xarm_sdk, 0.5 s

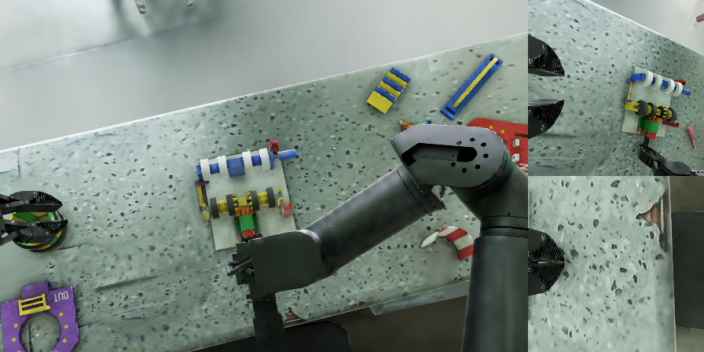R 293 -22 18, 17 0 -99, -3 100 0, 0. L 401 301 212, 14 -56 -82, -97 -25 0, 26. Camera 148 -13 1018, 31 -5 -95, -17 -99 0
right.set_servo_cartesian([292.7, -21.7, 18.2, -179.7, 9.6, -178.3])
right.set_gripper_position(0)
left.set_servo_cartesian([400.6, 300.6, 211.6, 179.8, -35.0, -75.4])
left.set_gripper_position(211)

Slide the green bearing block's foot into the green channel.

right.set_servo_cartesian([296.4, -22.1, 20.6, -179.8, 9.9, -178.6])
left.set_servo_cartesian([400.6, 300.6, 211.4, 179.8, -35.0, -75.4])
left.set_gripper_position(220)
